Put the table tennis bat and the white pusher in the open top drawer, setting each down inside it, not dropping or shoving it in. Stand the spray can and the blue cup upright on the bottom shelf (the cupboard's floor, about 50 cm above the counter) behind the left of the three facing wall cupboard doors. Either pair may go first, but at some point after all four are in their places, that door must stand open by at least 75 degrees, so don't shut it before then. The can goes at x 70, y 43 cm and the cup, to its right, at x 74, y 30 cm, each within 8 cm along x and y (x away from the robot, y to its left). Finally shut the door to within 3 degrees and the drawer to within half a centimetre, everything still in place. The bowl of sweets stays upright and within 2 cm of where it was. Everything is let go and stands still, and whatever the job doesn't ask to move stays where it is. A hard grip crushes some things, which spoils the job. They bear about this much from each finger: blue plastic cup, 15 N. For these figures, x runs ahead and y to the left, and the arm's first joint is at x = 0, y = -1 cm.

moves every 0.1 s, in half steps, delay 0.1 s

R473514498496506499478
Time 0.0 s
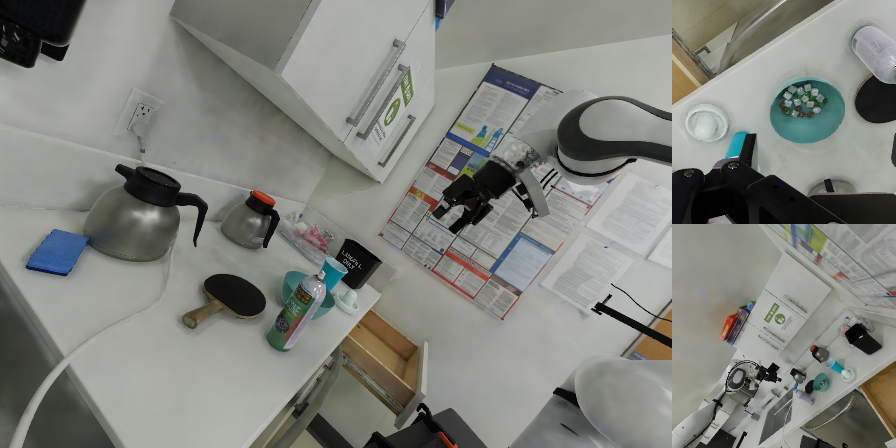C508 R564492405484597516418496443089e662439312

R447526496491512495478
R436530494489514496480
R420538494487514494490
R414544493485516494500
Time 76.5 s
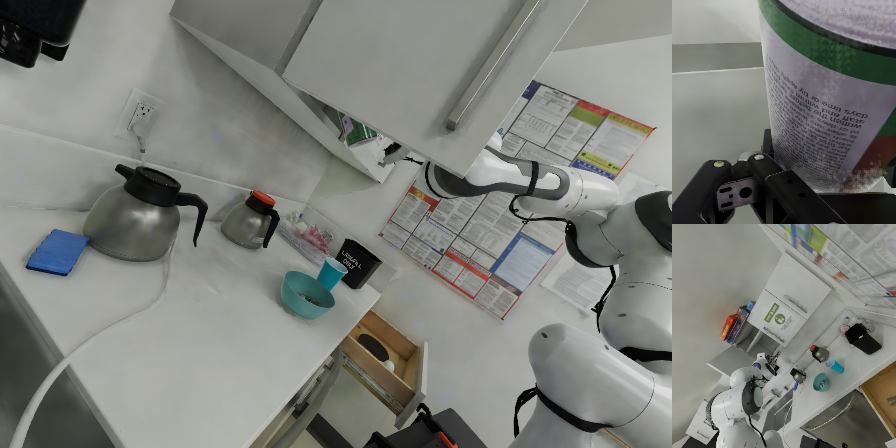C508 R475459402402518500499494400066e642442389

R552528494496512490490
R542512497497510494490
R540518498497512494490
R538524498497512492490
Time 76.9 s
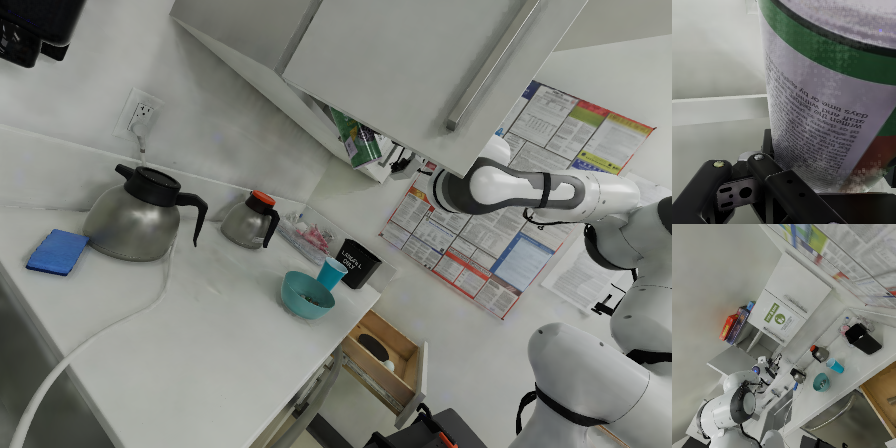C508 R481469400404526503496495400066e646439383

R542532495498514490490
R532516499497512494490
R527520502499514494490
R521528505499514492490
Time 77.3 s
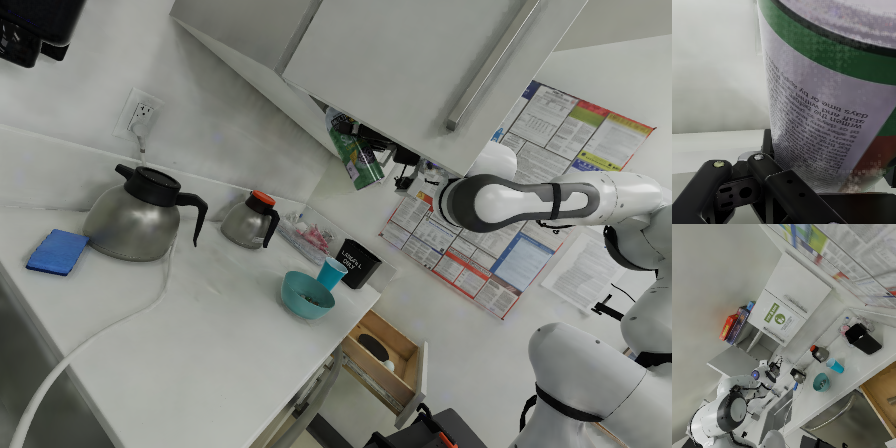C508 R487481398407536507492498400066e648436375

R519538505498516490490
R513520506497514494490
R505526507497514492490
R500530510497514492490
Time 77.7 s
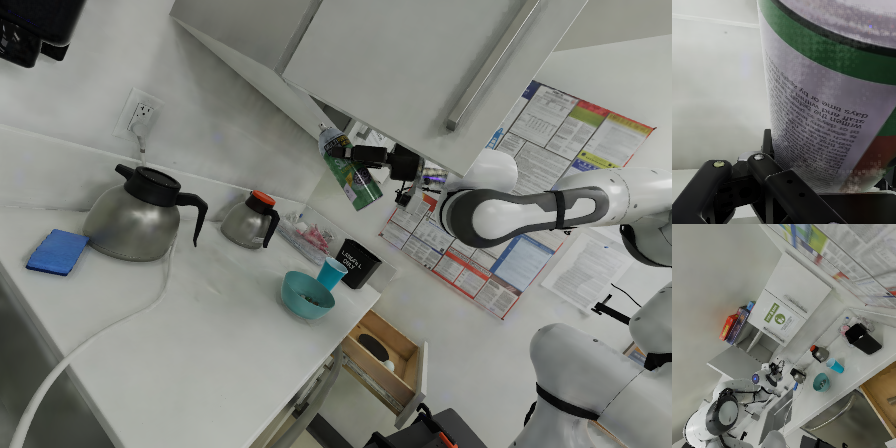C508 R490492397411544511488501401066e646433369

R496540513496516490490
R494522511495514495490
R490526512495516495490
R486532512495516495490
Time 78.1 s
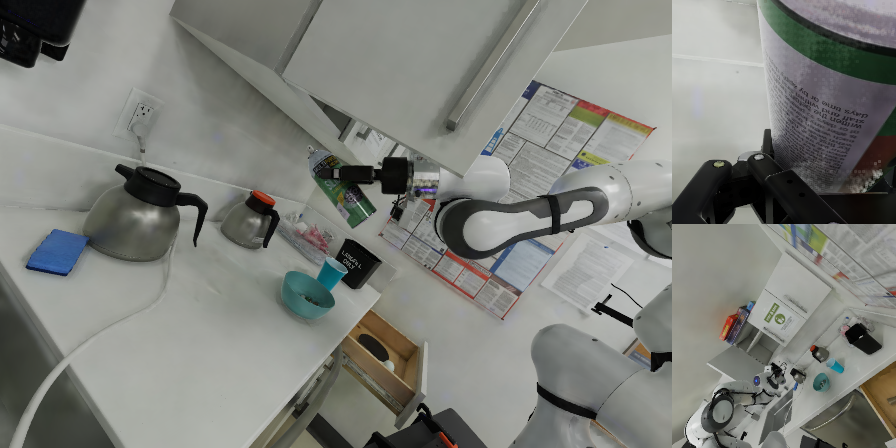C508 R492503398416552515484502401066e640431363

R484542515497518494490
R482526513498514498490
R476530514498516500490
R469530519498516502490
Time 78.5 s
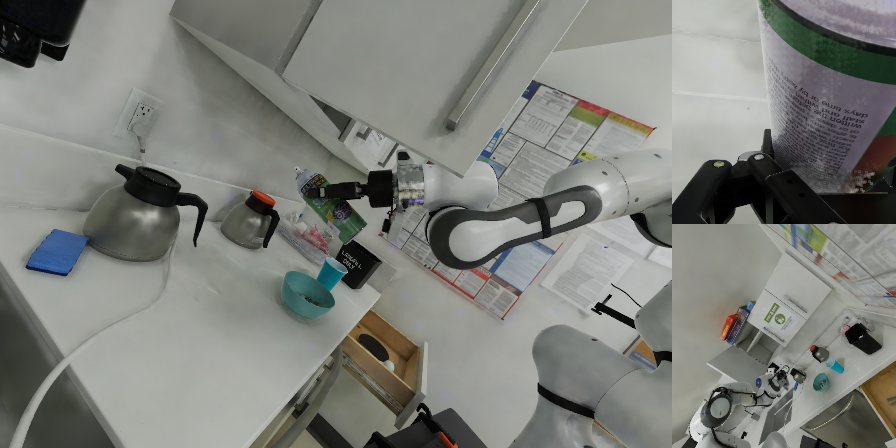C508 R492515398422560519479504402066e632430358

R463536522498518502490
R461520520499516506490
R458524519499514504490
R458528517499514504490
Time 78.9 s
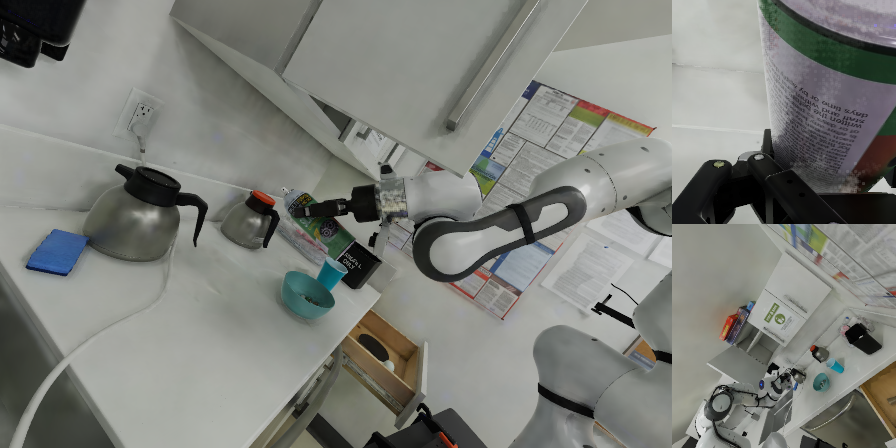C508 R491529399429566524474506404066e620431354

R460538516496514503490
R459520512497510507490
R459524510495510505490
R457530513493508505490
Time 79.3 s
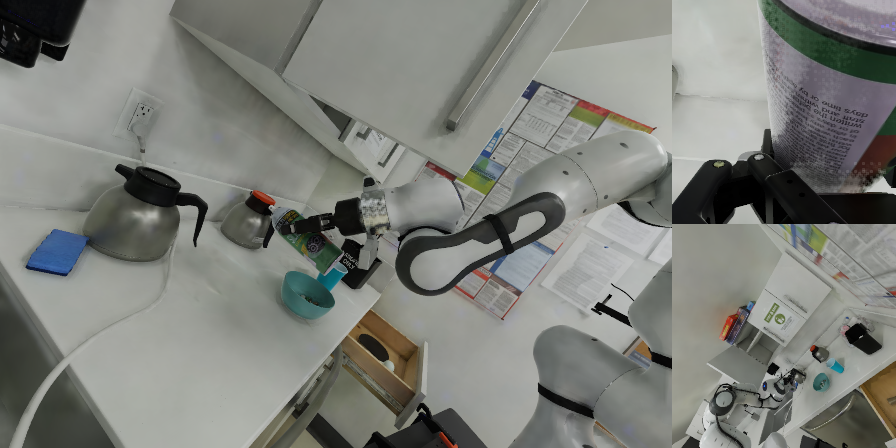C508 R491539400434570526470507405066e612433351

R457540513490508504490
R459524512493508505490
R459530512491508506490
R457534507488506504490
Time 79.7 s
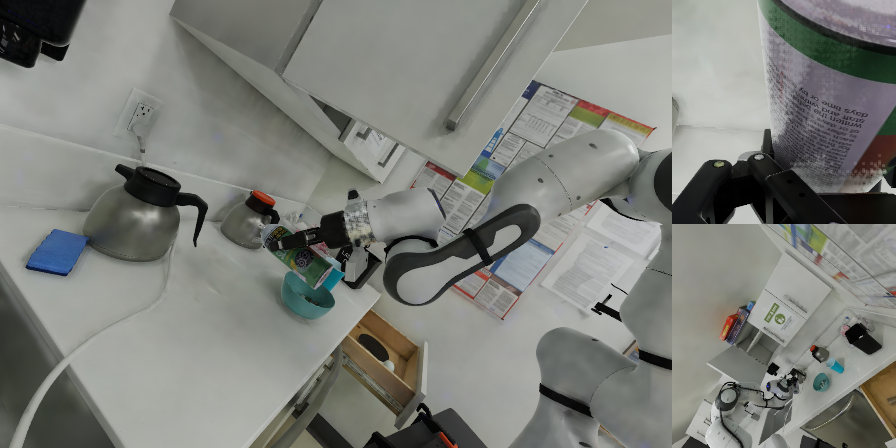C508 R491551401439575526468507406066e603436351

R456544505486506502490
R457528509489506506490
R457532511489506506490
R455534507489504508490
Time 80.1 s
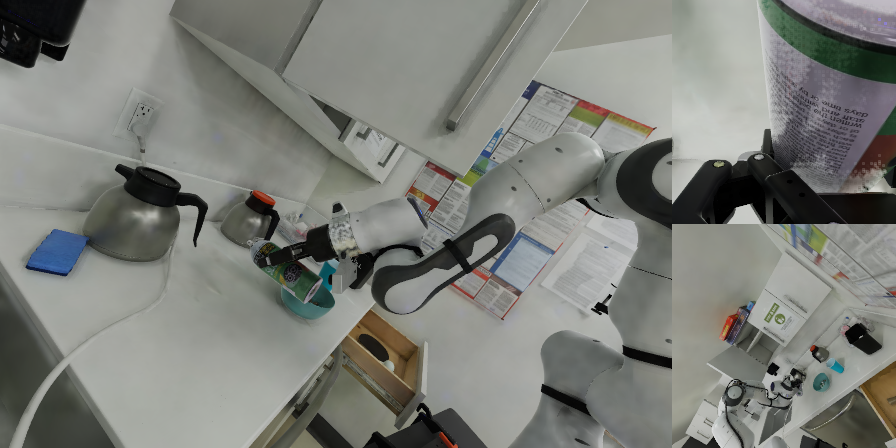C508 R490562402443579524466504406066e595441354

R454536501487504510490
R454530503487504510490
R458520503490502512490
R460508502494502513490
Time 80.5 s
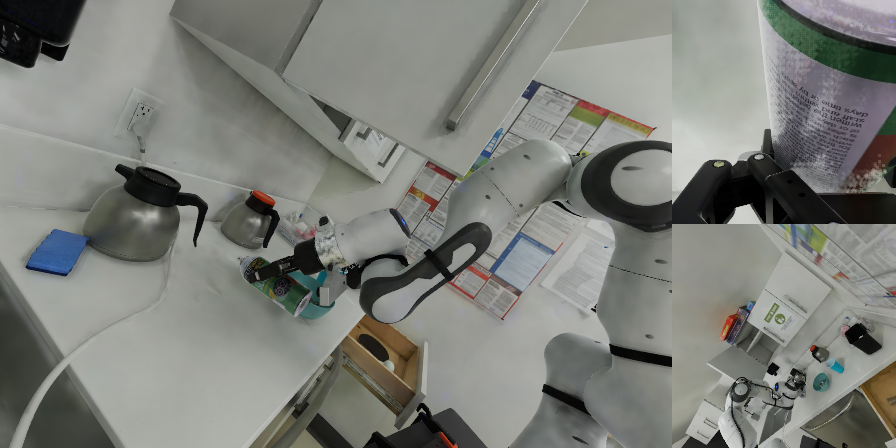C508 R490575402447582521466502406066e588446358

R464496502494502513490
R463488498496504513490
R464482500496504515490
R464478500496504515490
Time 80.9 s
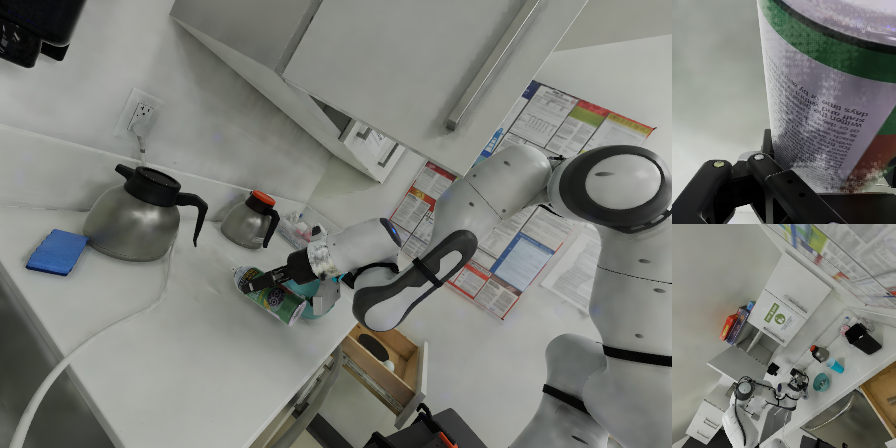C508 R491581402448583520467502406066e584449359

R465476499496504515490e497504507
R465476499496506515490
R465476499496504515490
R465470497496504515490
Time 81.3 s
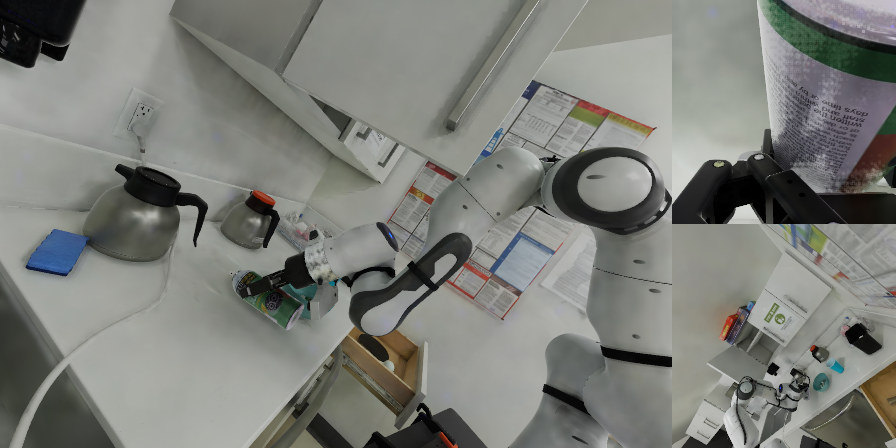C508 R491583402448583520466502406066e583451359

R465466499496504515490
R464460502496504515490
R464458502498502514490
R464456502498502514490
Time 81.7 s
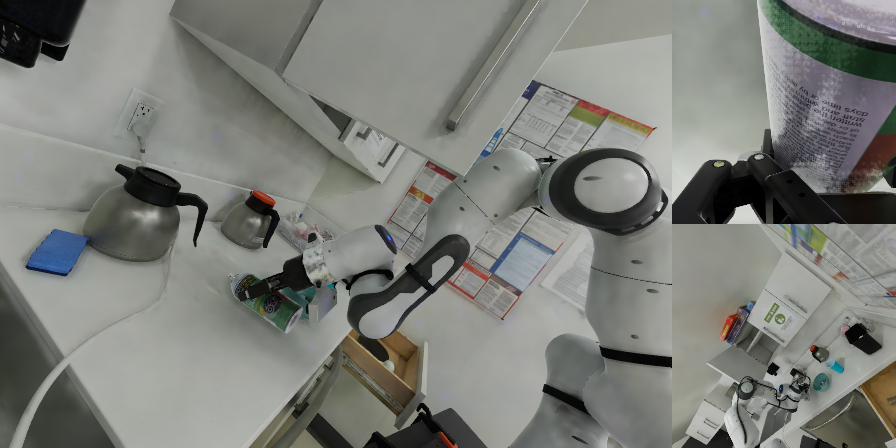C508 R491584402449583520466502406066e582452359

R464456504498502514490
R470462503498502512490
R482472503497502509490
R494482501
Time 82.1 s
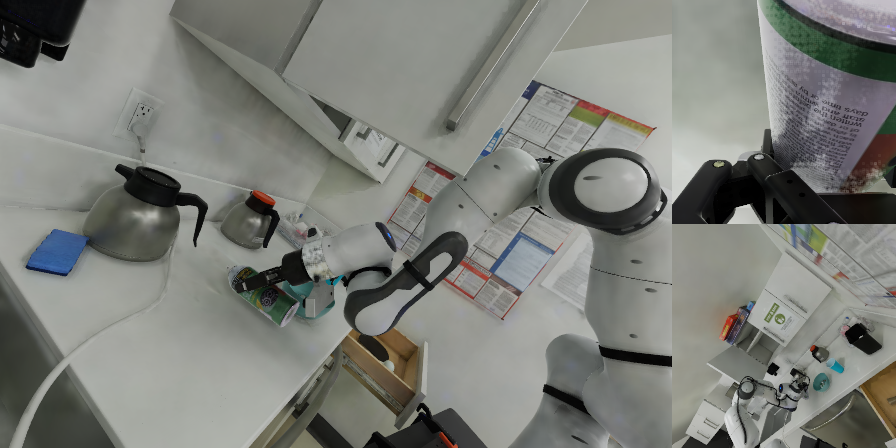C508 R487581402444581520465499406066e582451359

R502490500
R504496497
R505500495
R507502495
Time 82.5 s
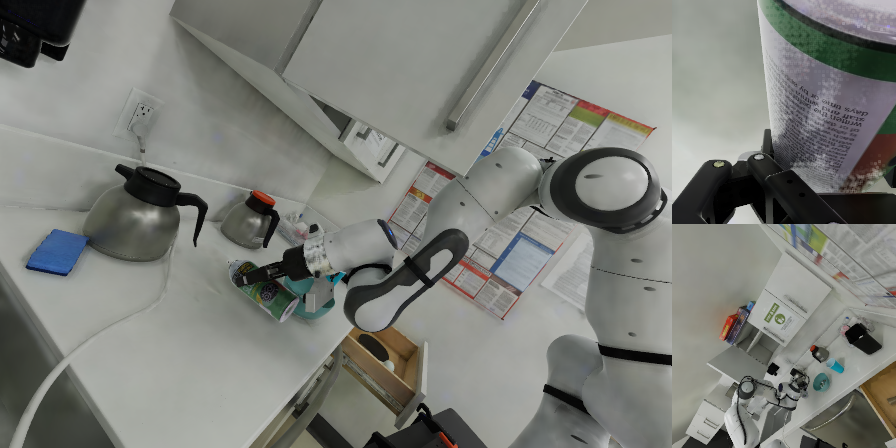C508 R486579403443580520465498406066e583451360

R508504497
R508504497
R506502497
R504500499
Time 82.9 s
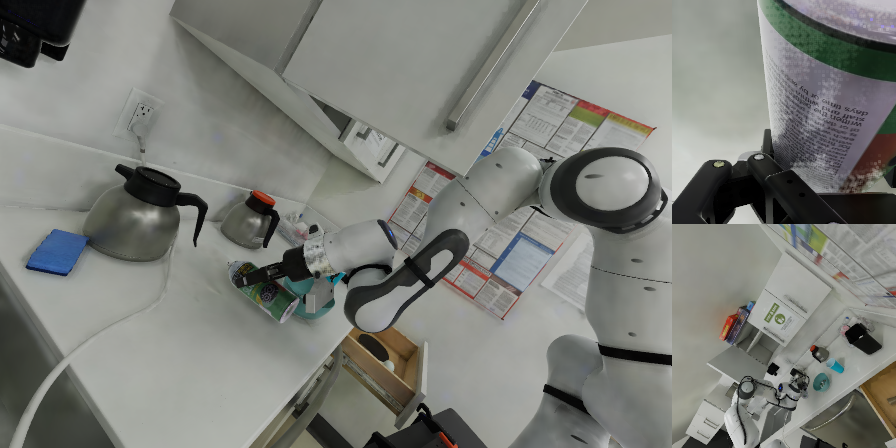C508 R486579402443580520465498406066e583451360

R502500500
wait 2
R497514505504500501490
R489528508507498503490
R489542508509498503490
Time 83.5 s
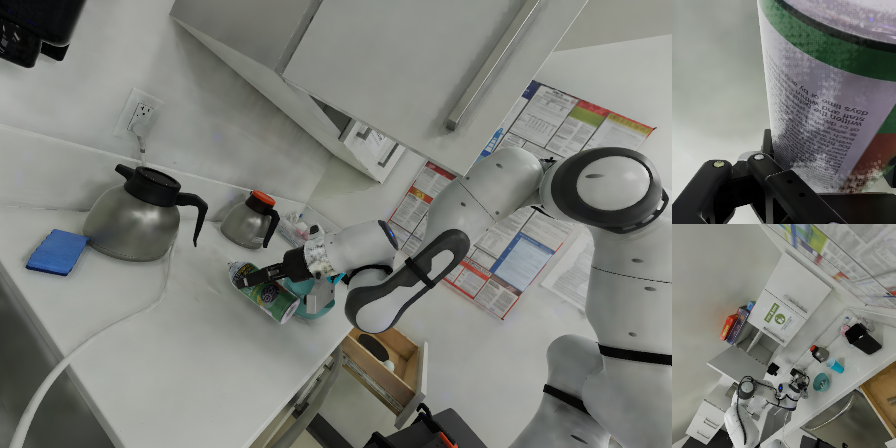C508 R486579402443580520465498406066e582451360

R488554504507498503490
R488556504506500501490
R485550504507500503490
R486540504504500501490
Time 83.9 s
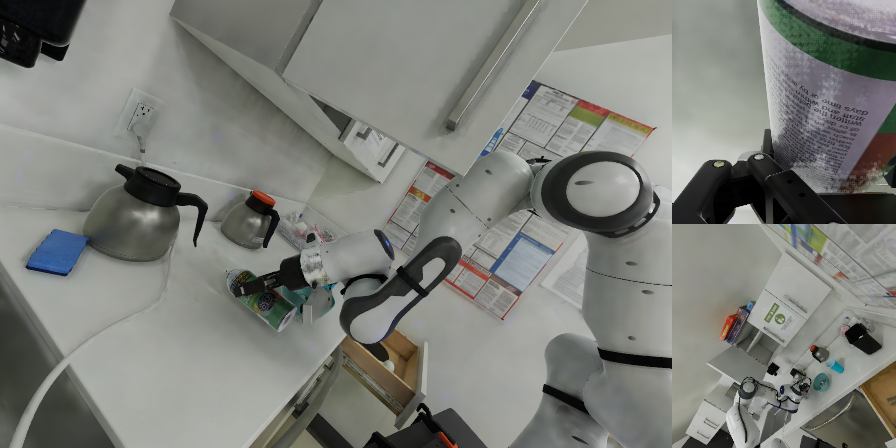C508 R488585402444580521465500406066e579454358

R488532502502500502490e474530500
R486522504
R485514504
R485512504
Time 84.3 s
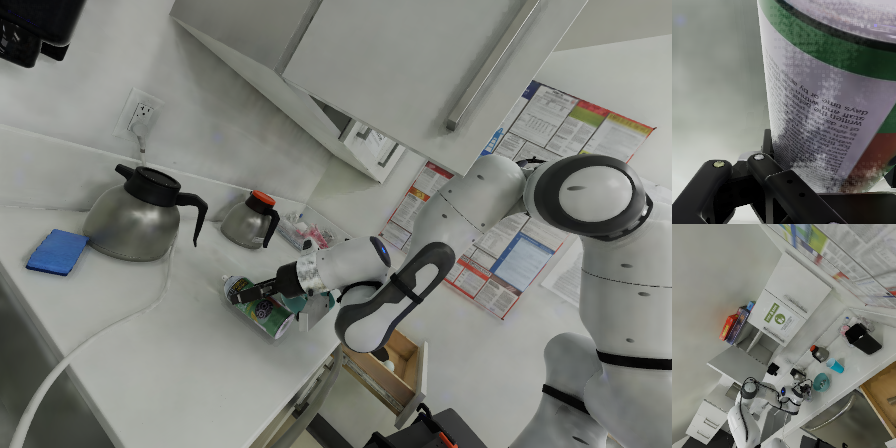C508 R488588401445580522465501407066e577456357

R487512506
R487512508501500504523
R487512508501500504523
R487510506501500504523
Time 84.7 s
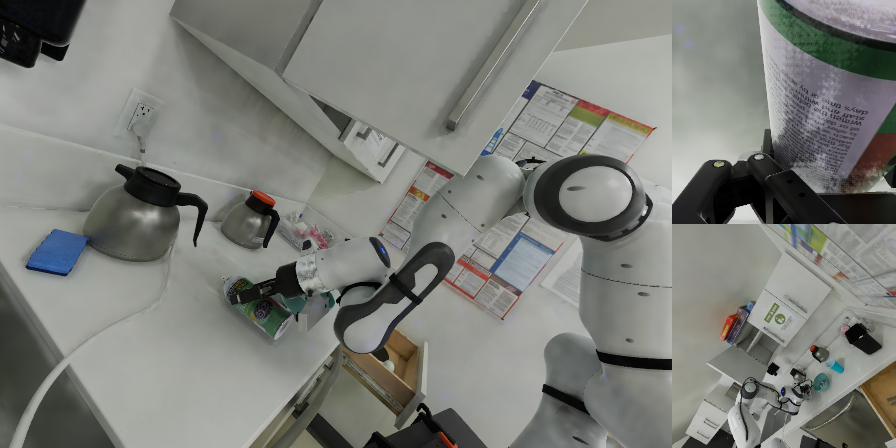C508 R488588401444580522465501407070e576457357

R491512506500500502516
R496514501500500498506
R500514498
R500510498
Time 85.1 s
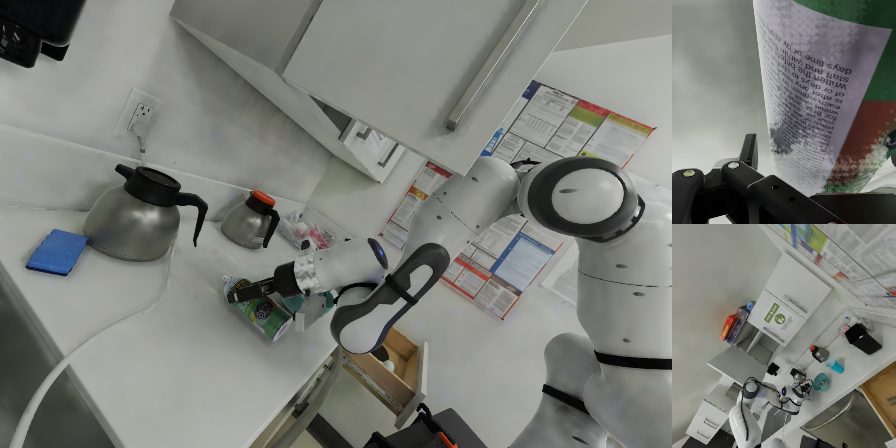C508 R486589402443579522465501406089e575458358

R502504500
hold
hold
hold
